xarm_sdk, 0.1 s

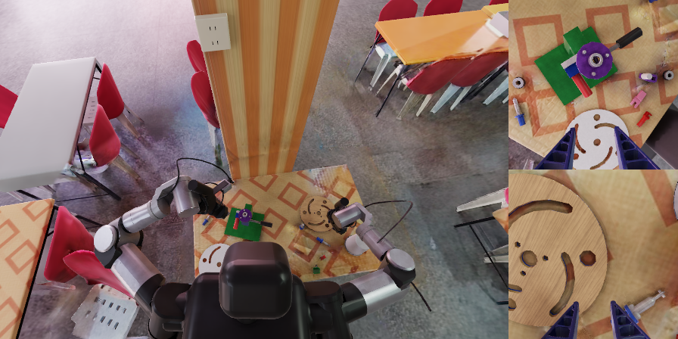R 360 -418 105, 15 -9 -98, -89 -44 -10, 28. L 348 106 388, 16 -36 -92, -69 -71 16, 35. Camera 37 -32 1314, 48 2 -88, 0 -100 -2
right.set_servo_cartesian([360.3, -417.8, 105.0, -174.2, -8.6, -64.7])
right.set_gripper_position(229)
left.set_servo_cartesian([348.0, 106.4, 388.1, 170.2, -21.5, -40.5])
left.set_gripper_position(288)

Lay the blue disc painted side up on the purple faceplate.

right.set_servo_cartesian([360.6, -420.1, 98.0, -175.7, -9.3, -64.4])
right.set_gripper_position(223)
left.set_servo_cartesian([347.8, 106.3, 388.0, 170.2, -21.5, -40.5])
left.set_gripper_position(296)
